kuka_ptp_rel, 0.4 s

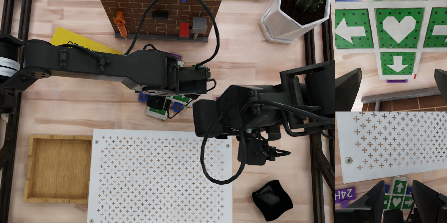R joints 9 85 78 -56 -7 -81, -78 -110 216, -20 44 -88, 1 89 45, 28. L joints 4 132 105 -57 -21 111, 86 -8 56, 36 -11 -93, 28 96 0, 75. Camera -116 -12 742, 14 0 -99, 3 -100 0

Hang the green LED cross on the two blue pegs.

R: GRIP(27.8)
L: PTP_REL {A1 1.36, A2 2.32, A3 -1.85, A4 4.68, A5 0.76, A6 0.82}
L: GRIP(75.8)
